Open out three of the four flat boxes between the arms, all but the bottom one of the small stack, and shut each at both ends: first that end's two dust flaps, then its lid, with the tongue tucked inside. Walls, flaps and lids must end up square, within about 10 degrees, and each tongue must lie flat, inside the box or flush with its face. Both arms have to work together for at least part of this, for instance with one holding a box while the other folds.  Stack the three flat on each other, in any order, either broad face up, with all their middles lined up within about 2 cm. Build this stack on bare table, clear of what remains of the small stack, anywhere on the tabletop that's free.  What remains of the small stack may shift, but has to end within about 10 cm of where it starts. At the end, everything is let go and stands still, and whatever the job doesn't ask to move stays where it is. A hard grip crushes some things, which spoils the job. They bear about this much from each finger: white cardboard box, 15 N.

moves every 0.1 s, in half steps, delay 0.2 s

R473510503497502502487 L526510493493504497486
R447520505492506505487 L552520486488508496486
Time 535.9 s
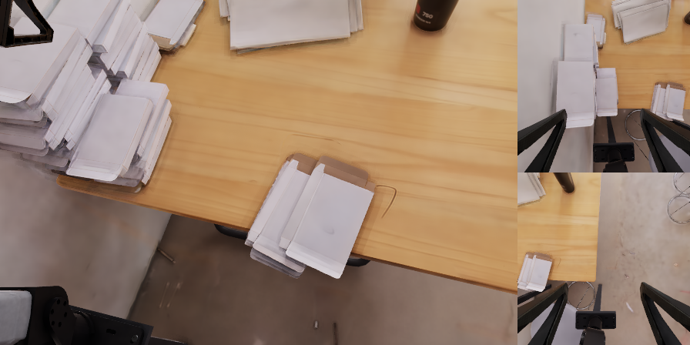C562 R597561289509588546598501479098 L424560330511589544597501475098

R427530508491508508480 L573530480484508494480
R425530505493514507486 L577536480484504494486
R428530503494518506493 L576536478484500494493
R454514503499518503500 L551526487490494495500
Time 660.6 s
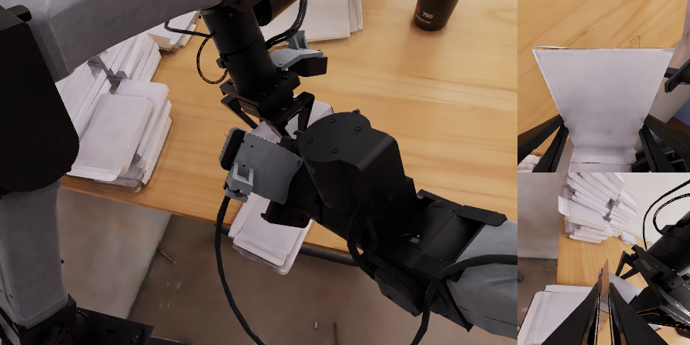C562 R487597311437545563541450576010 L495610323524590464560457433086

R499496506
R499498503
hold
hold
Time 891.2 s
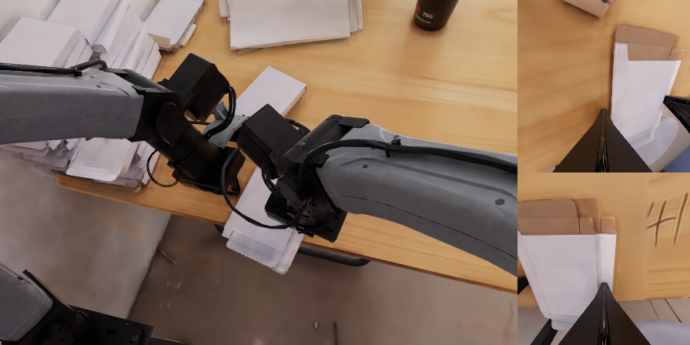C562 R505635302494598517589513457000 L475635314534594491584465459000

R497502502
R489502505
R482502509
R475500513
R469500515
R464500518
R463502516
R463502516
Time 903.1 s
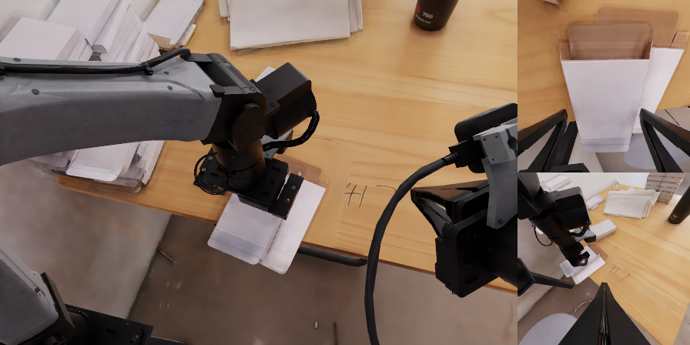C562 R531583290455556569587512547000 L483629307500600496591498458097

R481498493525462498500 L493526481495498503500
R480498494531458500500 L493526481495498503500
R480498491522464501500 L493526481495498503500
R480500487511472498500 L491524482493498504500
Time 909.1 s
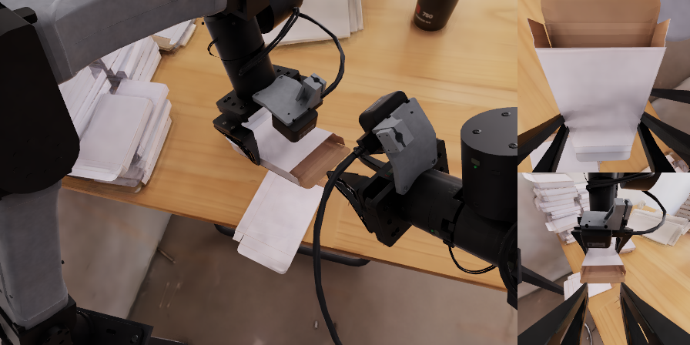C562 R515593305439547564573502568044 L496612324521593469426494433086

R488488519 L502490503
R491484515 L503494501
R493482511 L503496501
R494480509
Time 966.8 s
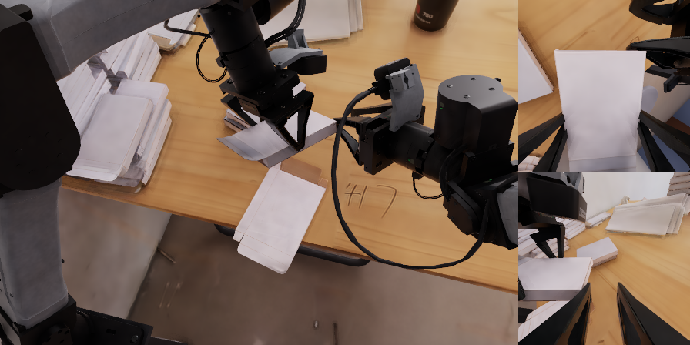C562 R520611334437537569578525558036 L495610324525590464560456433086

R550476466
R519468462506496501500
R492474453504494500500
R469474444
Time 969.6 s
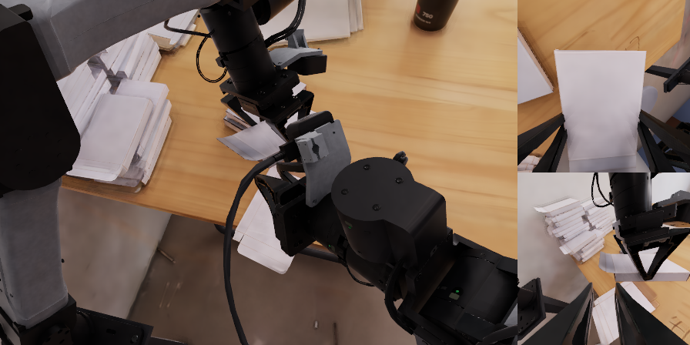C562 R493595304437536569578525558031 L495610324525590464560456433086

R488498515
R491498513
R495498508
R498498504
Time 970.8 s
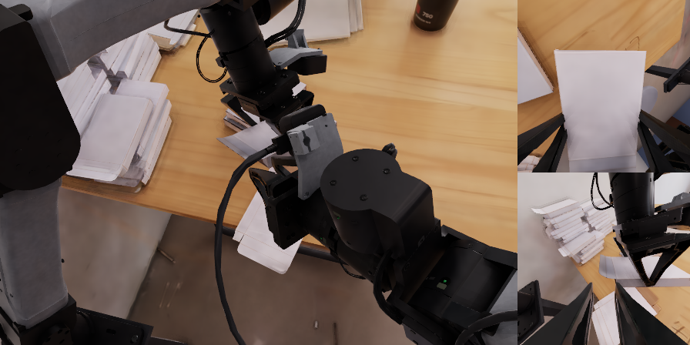C562 R491595306438536569578527556031 L495610324525590464560456433086

R500500500424544586500
R500502500420548591500
R500500500418548595500
R500500500418550595500
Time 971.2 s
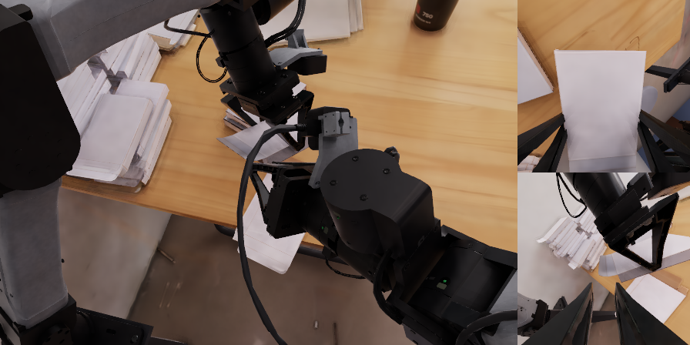C562 R491595306438536570568569524031 L495610324525590464560456433086

R500500500416550596500
R500500500416550596500
R500500500416550596500
R494496502441536571500
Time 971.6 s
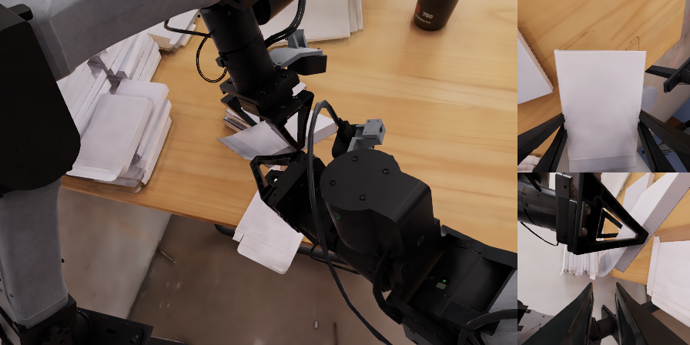C562 R491596305440537571530593477031 L495610324525590464560456433086

R489494502466522543500
R485498510483510522500
R482502516493504511500
R489502512499502506500
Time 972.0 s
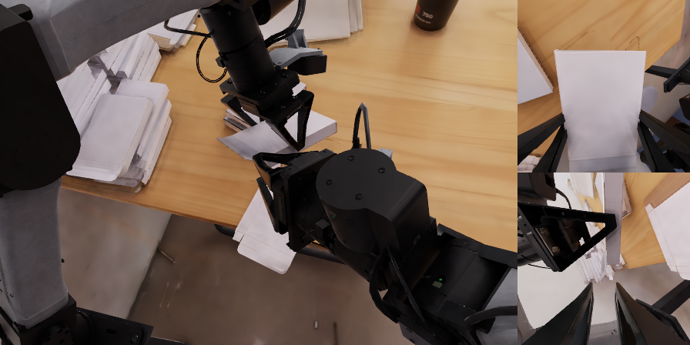C562 R490596306440537571500589454031 L495610324525590464560456433086

R489502512
R489498512
R488500515
R492500510
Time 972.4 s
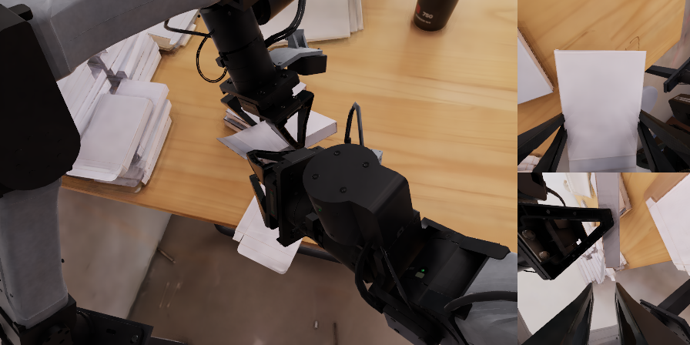C562 R488597308440537571497587451031 L495610324525590464560456433086

R493498511
R491498513
R489500516
R493500511
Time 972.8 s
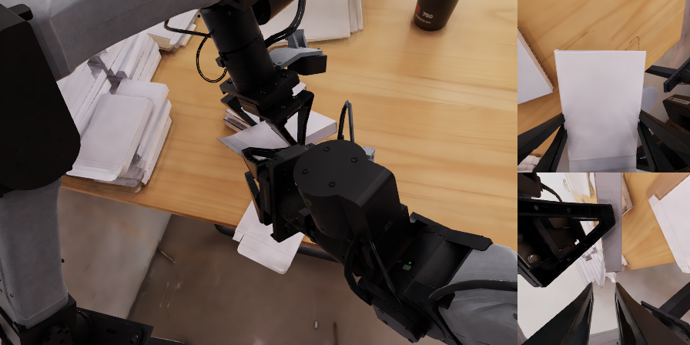C562 R486598309440537571497587451031 L495610324525590464560456433086

R497498507
R500494504
R500494504
R500494504
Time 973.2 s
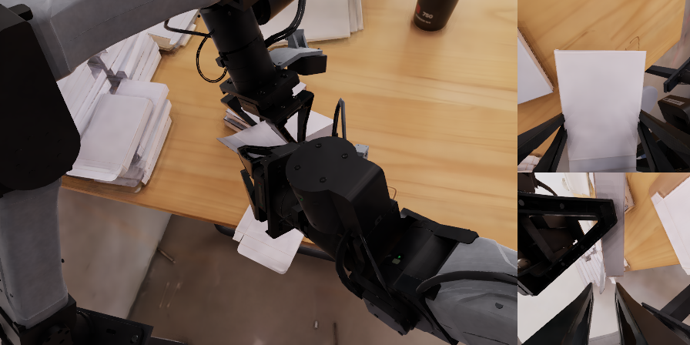C562 R485599310440537571497587451031 L495610324525590464560456433086

R499496503
hold
hold
hold
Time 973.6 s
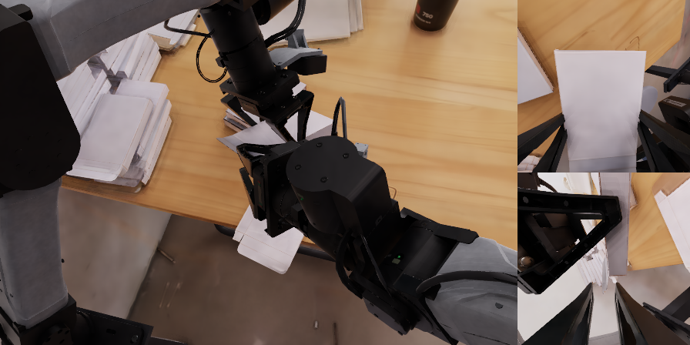C562 R485598310440536571496588452031 L495610324525590464560456433086

R503500501502500499492
R507500503503500501492
R506500501503500501483
R507506500501500497486
R506512498500500496494
R506510498
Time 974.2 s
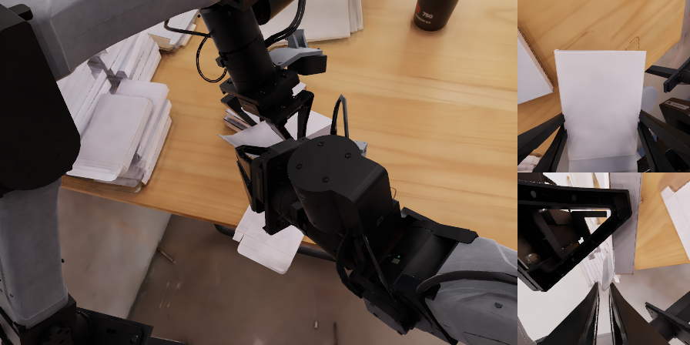C562 R484597311439534572494588453010 L495610324525590464560456433086

R507510500
R509512499
R508512497508496486500
R507514496517490478500
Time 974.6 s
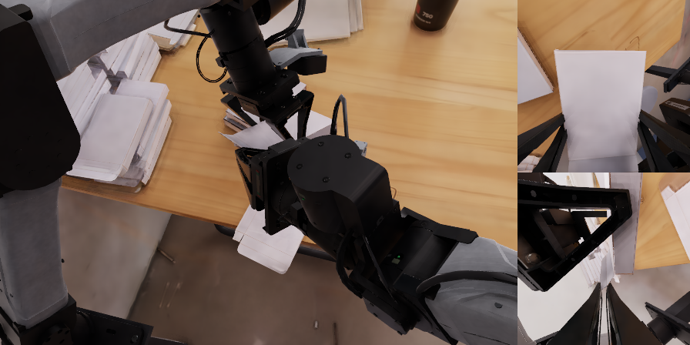C562 R484597311439534572495588454010 L495610324525590464560456433086

R506516494523486469500
R506518494527484464500
R506522491528484461500
R506524491529484460500
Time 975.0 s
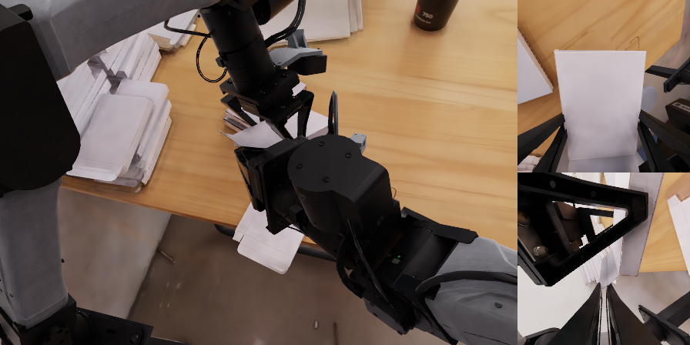C562 R484596311439533572505592461010 L495610324525590464560456433086

R506526491531482459500
R507528489530482457500
R507530489529482456500
R507530489530482457500
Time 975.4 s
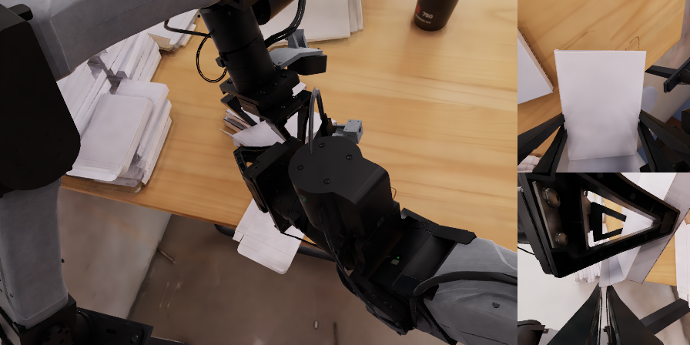C562 R484596311438532572523595478010 L495610324525590464560456433086

R507530489530482457500
R509530487530482457500
R509530487529482456500
R510530489529482456500
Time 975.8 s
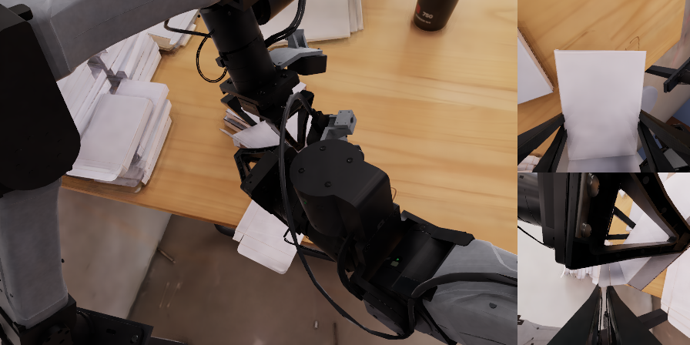C562 R485597311438532572541591496010 L495610324525590464560456433086

R510530489530482457500
R510530489530482457500
R508530490530482457500
R508528490530482457500
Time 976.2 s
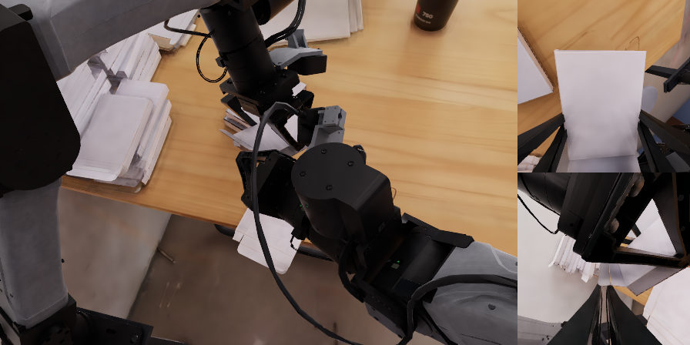C562 R485598311437532571557581514010 L495610324525590464560456433086

R508526490530482457500
R511526491530482457500
R509524492530482457500
R512526493530482457500
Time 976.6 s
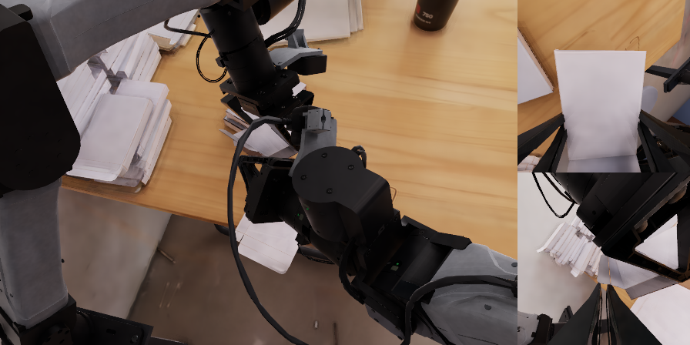C562 R485599311437532571570563534010 L495610324525590464560456433086

R512526493531482459500
R512526493529484460500
R510524494518488469500
R510522494509494480500
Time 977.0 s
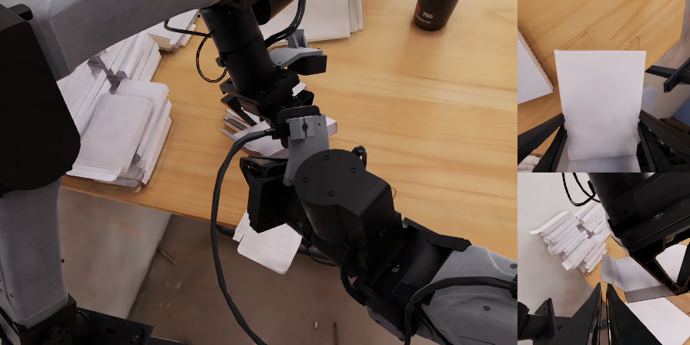C562 R485599311437532570576542549010 L495610324525590464560456433086

R510520494502498489500
R510520494500498493500
R510520494
R510520494
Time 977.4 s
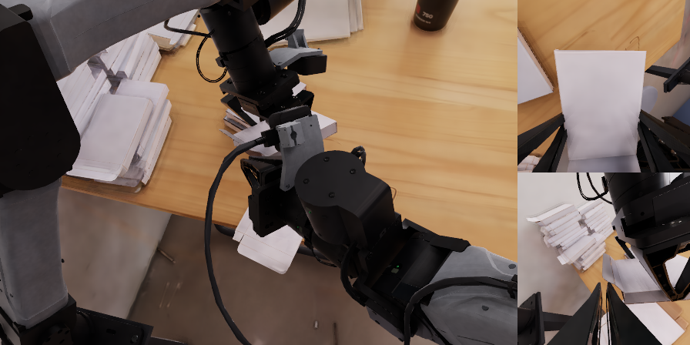C562 R485600311437532570577534554010 L495610324525590464560456433086

R507514496
R503508498
R502504499
hold
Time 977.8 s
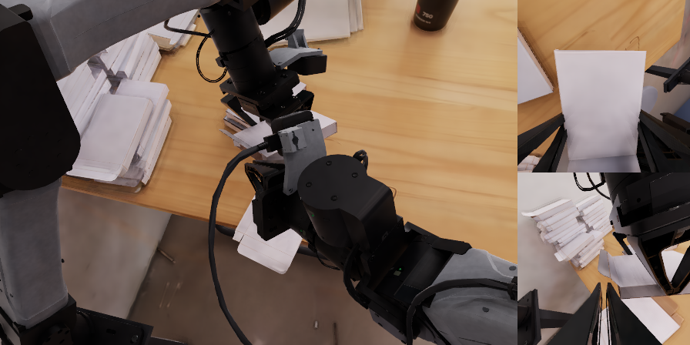C562 R487602310437534570578533553010 L495610324525590464560456433086

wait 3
R488496496503498493500
R479492492506494487500
R468478490508494486500
R457456492512494490500
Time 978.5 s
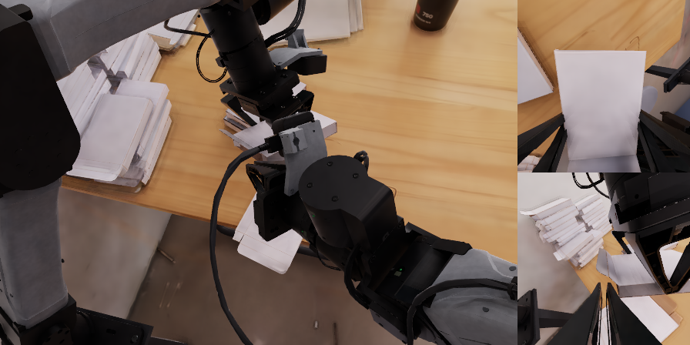C562 R487603310438536570578532553010 L495610324525590464560456433086

R456432502514496496500
R464426511512498500500
R478422521509500504500
R484416524509500506500
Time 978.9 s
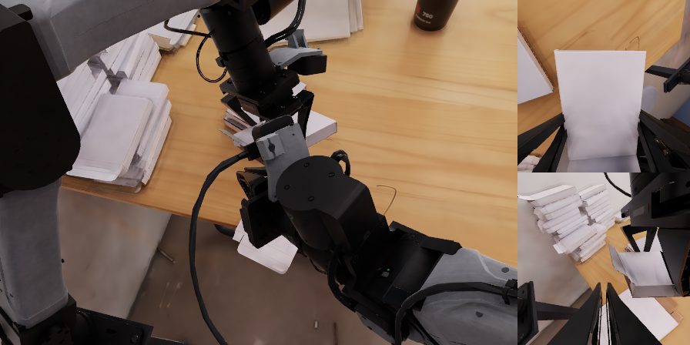C562 R483602308438540568579525556010 L495610324525590464560456433086

R495420529509500506500
R503420531510500508500
R509432530511500510500
R510442520511498510500
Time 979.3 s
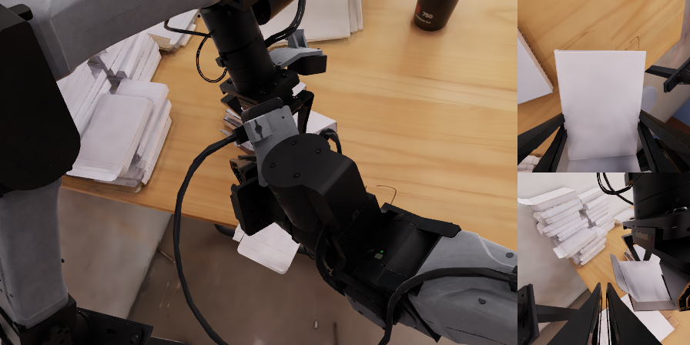C562 R482598311440542568579523556010 L495610324525590464560456433086

R502452506508496509500
R495460496508496509500
R491468486508496509500
R492478484507498507500
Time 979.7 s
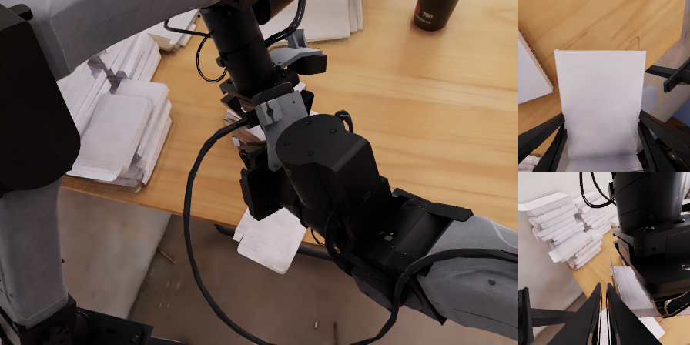C562 R485597314440541569580523556010 L495610324525590464560456433086

R492488479505498504500
R493486481505498504500
R484480479505498504500
R484474482
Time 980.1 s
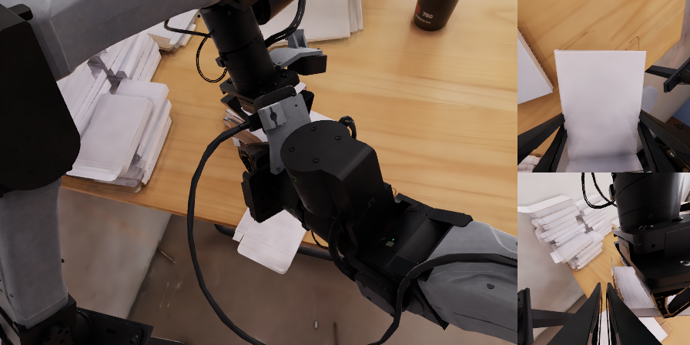C562 R485598313439539569579524557010 L495610324525590464560456433086

R478472481
R477472479503502505500
R480472484503502505500
R487478487503504505500
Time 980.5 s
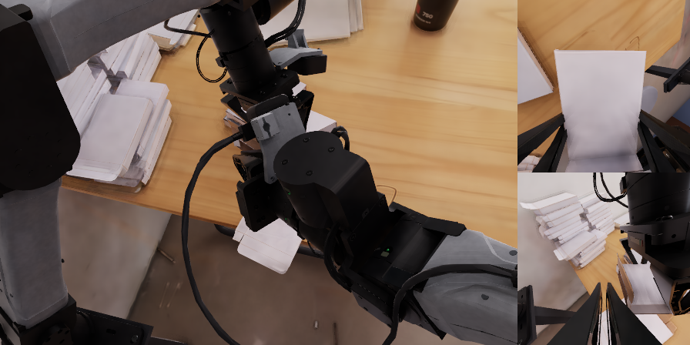C562 R483598311438539568578523558010 L495610324525590464560456433086

R491482489503504505500
R491488486502504506500
R495494489502502506500
R501502490
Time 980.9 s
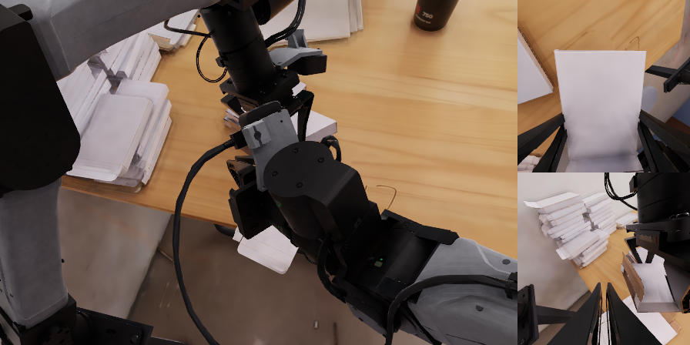C562 R481598310438538569578522558010 L495610324525590464560456433086

R502502492
R500500493
R498496494
R497494495
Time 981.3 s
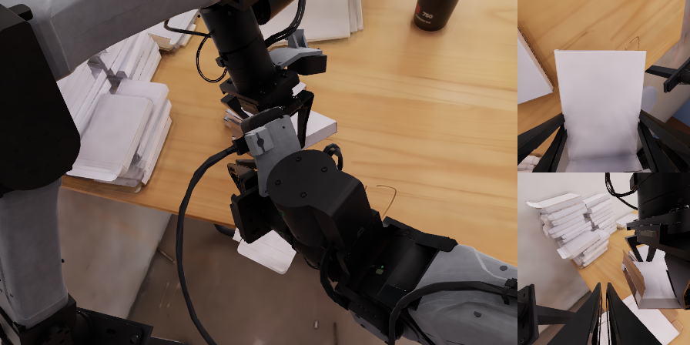C562 R481599309438537569578523558010 L495610324525590464560456433086

R497492495
R497492495
R497492495
R498492497
R498492497
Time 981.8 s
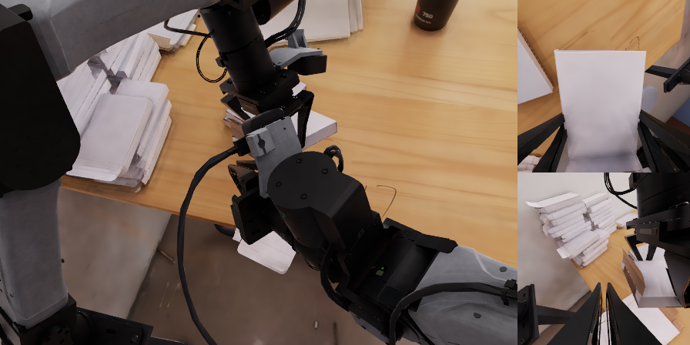C562 R481599308438537569578523558010 L495610324525590464560456433086

R499492498
R500494500
R500494500
R500494500
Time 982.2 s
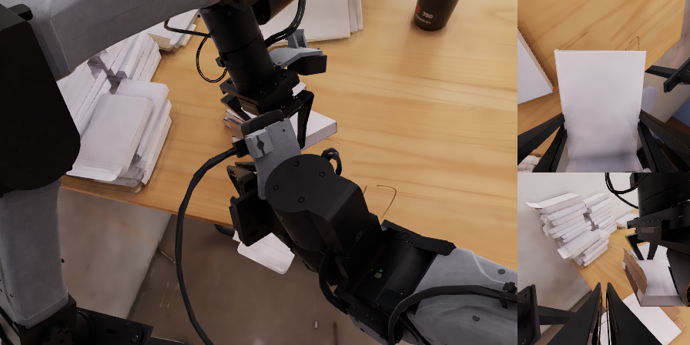C562 R481599308438537569578524557010 L495610324525590464560456433086

R500494500
R500494500
R500494500
R500494500
R500494500
R500496500
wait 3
R510494489
R519488478497500499500
R528484470501498494500
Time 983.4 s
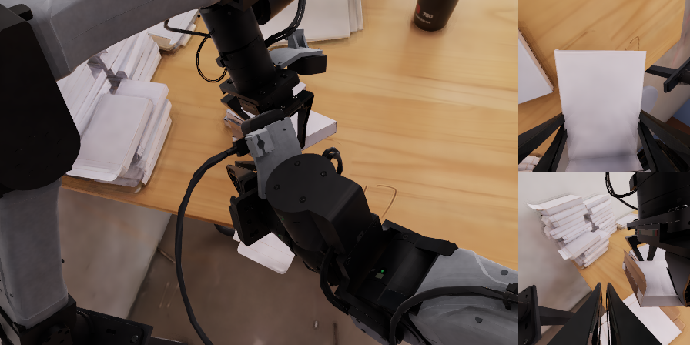C562 R481598308438536569578524558010 L495610324525590464560456433086

R533482470505496490500
R533492484515490479515
R531500500523486469515
R527510513525484465517
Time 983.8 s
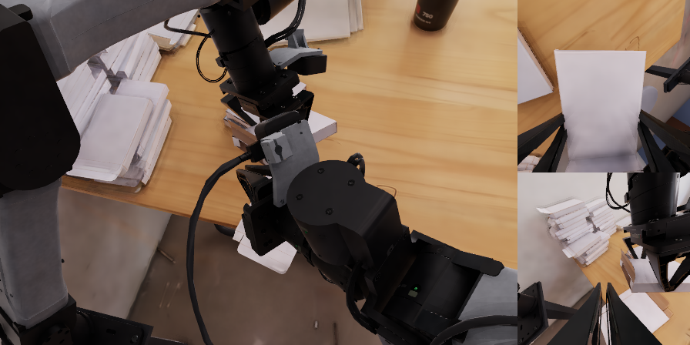C562 R486593303437535569578521559017 L495610324525590464560456433086

R525516517522484467511
R522516517518486472505
R516512511514486477500
R514512510512488481500
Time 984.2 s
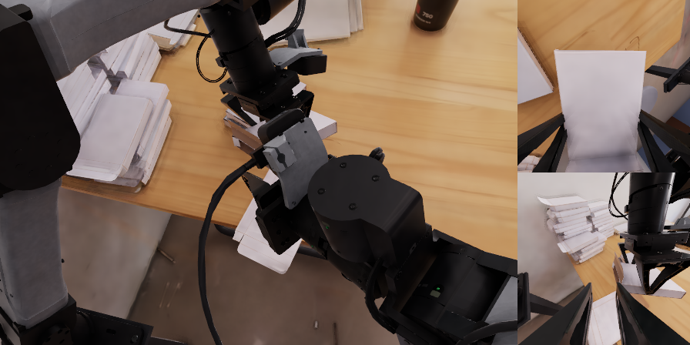C562 R489592305438535570576505564034 L495610324525590464560456433086

R512510511510488482500
R512512511508490486500
R508512509504492488500
R505514508502494492500
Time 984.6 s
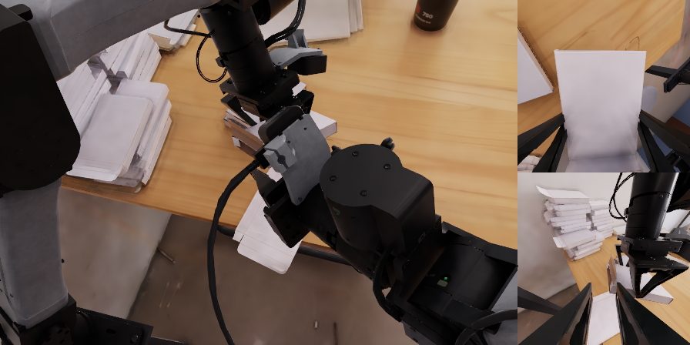C562 R491593307438536570574495567034 L495610324525590464560456433086

R503512505501494494500
R503512505500496496500
R502514503
R502512503
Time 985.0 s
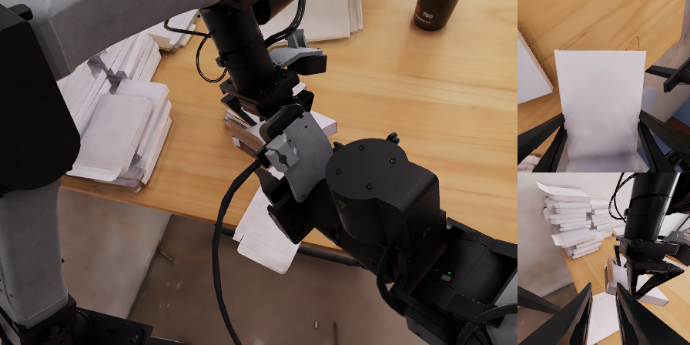C562 R492593308438536570572492569034 L495610324525590464560456433086

R502514503
R502512503
R501512502
R500512500
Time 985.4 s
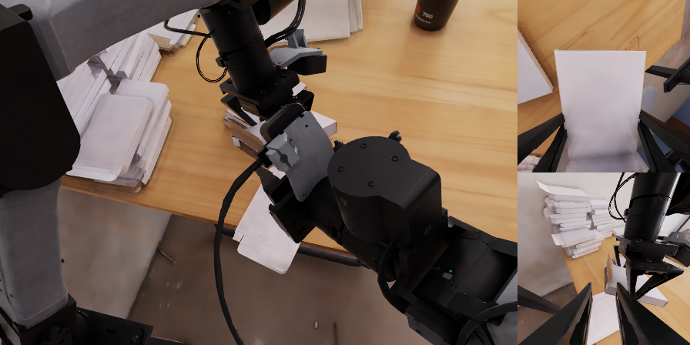C562 R492593308438536569572491569034 L495610324525590464560456433086

R500512500
R500512500
R500508500
hold
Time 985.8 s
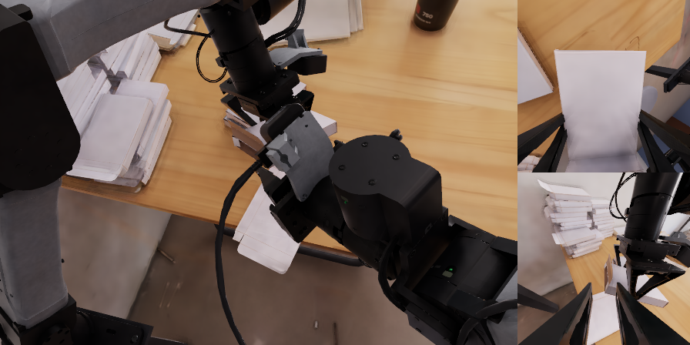C562 R492593308437537569571491570034 L495610324525590464560456433086

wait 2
R500502504498500501500
R501502509498500504500
R496504512
R488504515
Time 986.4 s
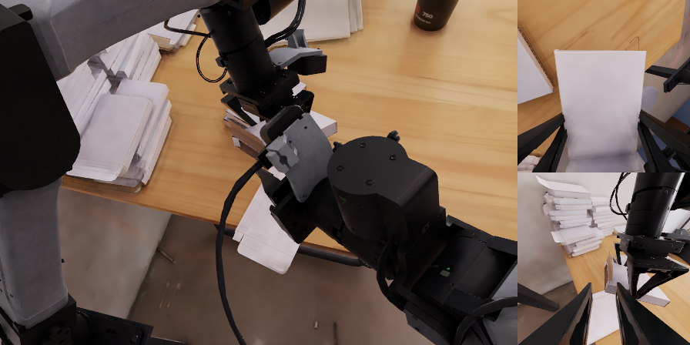C562 R492594308437538568571491570034 L495610324525590464560456433086

R482504516
R480498520
R477486524503500505500
R475474528504500507500
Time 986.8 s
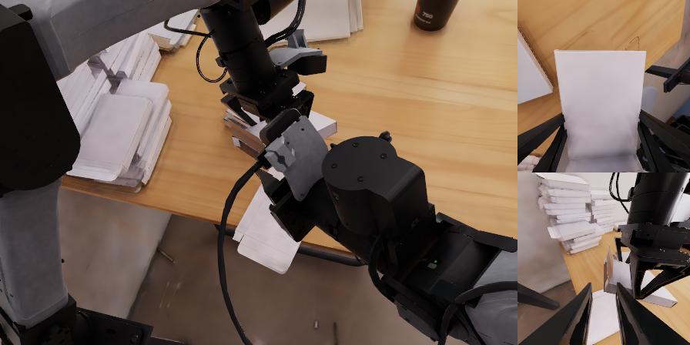C562 R492599309438540567571492570034 L495610324525590464560456433086

R474468523504502510500
R475466516503502512500 L506498494
R474462512501504513500 L509496492
R473462510498504515500 L510496489
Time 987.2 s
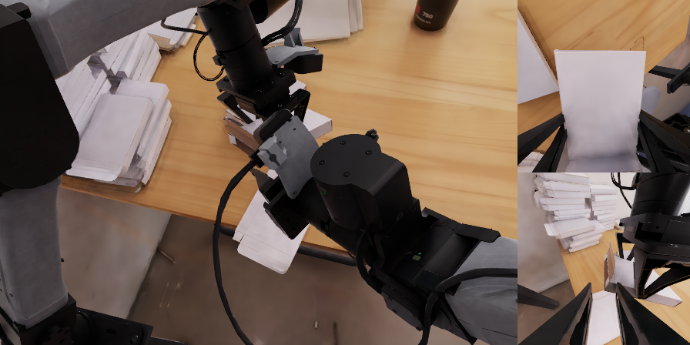C562 R490601311438541567571492570034 L493611325524591466561459433086

R471460511494508520500 L511496491
R469456510492510524500 L511496491
R465456508489512528500 L509496492
R464454506489512528500 L509496492
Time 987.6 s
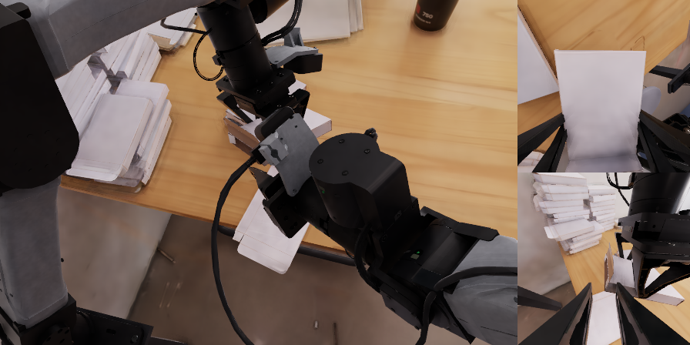C562 R490601311438541567573497569034 L493611325523591466561459432086

R463454505488510529500 L509496492
R462454503488510529500 L509496492
R460454500488508529500 L509496492
R458456498489506528500 L509496492
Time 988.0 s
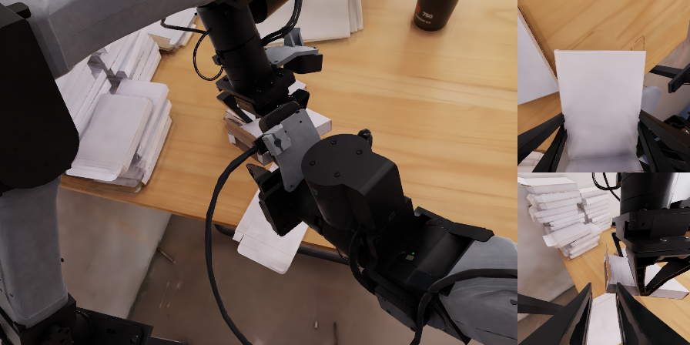C562 R490600312441541569578509562034 L493611325523591466561459432086

R460458497493502523500 L509496492
R460458497498498520500 L509496492
R467454493499494517500 L509496492
R473450487499494517500 L509496492
